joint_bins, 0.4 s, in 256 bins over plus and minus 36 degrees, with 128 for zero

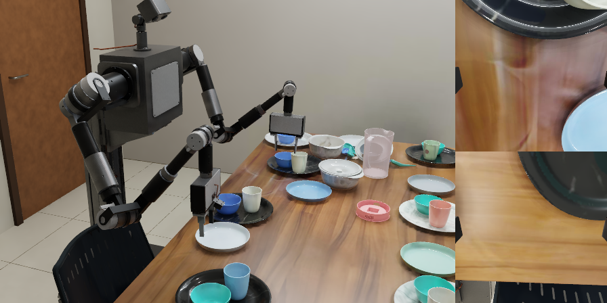R joints 130 -70 -89 -101 20 139 -2, 427 -427 172, 1 -2 -100, 7 -100 3, 82. L joints -116 -108 84 -106 25 130 -76, 467 423 137, -2 0 -100, 100 0 -2, 82. Camera 946 -1679 907, -32 88 -34, 94 34 0

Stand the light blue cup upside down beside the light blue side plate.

164 157 67 198 168 70 135 255 128 128 128 128 128 128 128 255
